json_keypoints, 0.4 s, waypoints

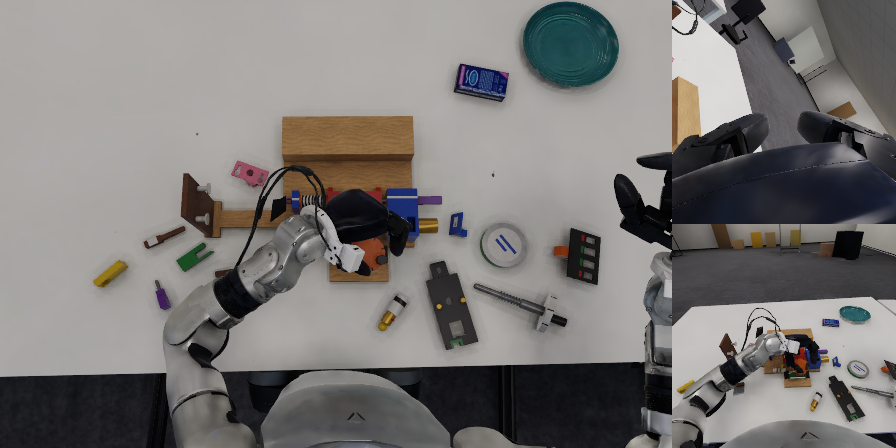R 317 -274 362, 58 82 -4, 46 -28 84, 21, tips -19 65 119, -19 102 118, -53 46 56. L 258 -41 110, -51 -38 -77, 54 -84 5, 39, tips 9 60 125, 15 116 123, 51 52 62. Camera 147 23 832, 22 1 -98, 3 -100 0
{"right": {"points": [247.8, -372.3, 367.0, 307.3, -268.4, 344.8, 326.5, -280.2, 379.5], "thumb": [-19.4, 65.3, 118.7], "index": [-19.3, 101.8, 118.3], "middle": [-52.6, 46.4, 55.8]}, "left": {"points": [318.9, 5.0, 202.4, 273.9, -65.7, 111.5, 241.6, -15.8, 108.2], "thumb": [9.3, 60.2, 124.6], "index": [14.9, 115.6, 123.2], "middle": [50.8, 52.1, 61.7]}}

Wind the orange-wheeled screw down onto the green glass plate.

{"right": {"points": [248.3, -372.6, 367.0, 306.1, -267.8, 341.9, 328.2, -281.2, 381.9], "thumb": [-19.3, 66.1, 118.6], "index": [-18.9, 100.4, 118.0]}, "left": {"points": [317.9, 4.7, 199.0, 270.6, -63.9, 108.5, 241.3, -19.1, 105.8], "thumb": [9.3, 60.1, 124.6], "index": [15.0, 116.2, 123.3]}}
